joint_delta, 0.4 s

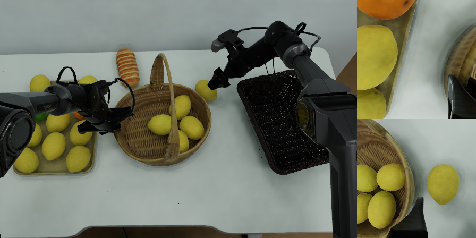R joints 3 151 -125 34 65 -54, 526 -143 100, 7 48 -88, 69 -66 -31, 77. L joints -18 124 -69 -11 27 -26, 390 155 65, 18 -17 -97, 27 -94 21, 7. Camera -1 6 849, 47 -3 -88, -2 -100 2

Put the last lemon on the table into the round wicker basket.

R522576439504475509501 L504500501504503498495
